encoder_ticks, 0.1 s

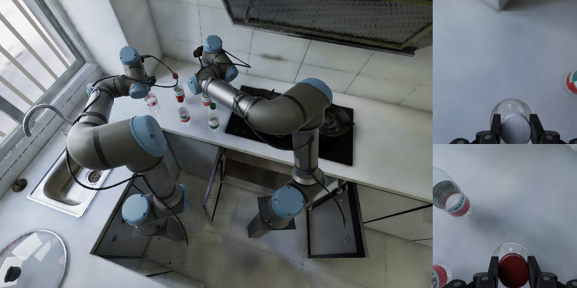R joints -54 -116 -82 -52 87 10, 691 17 234, 34 16 -93, 43 -90 -1, 32. L joints -76 -99 -103 -49 92 -2, 630 335 248, 36 11 -93, 29 -96 0, 33. Camera -192 -27 1075, 49 0 -87, -4 -100 -2
1436,732,1119,1454,3040,2163,32,1188,926,881,1496,3092,2021,33

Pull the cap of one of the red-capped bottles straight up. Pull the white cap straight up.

1436,732,1119,1454,3040,2163,0,1190,929,882,1496,3091,2022,0
